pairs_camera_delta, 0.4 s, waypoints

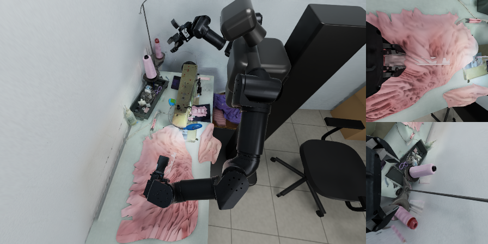R -112 -555 1165, -79 48 37, -25 -81 52, 107. L -107 322 848, 10 27 96, 96 24 -16, 32. Camera 955, 0 -54 -84

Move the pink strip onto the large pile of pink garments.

L: position x=+0 y=-1 z=+1 rotation rx=+0.1 ry=-0.1 rz=+0.6 grip=+28
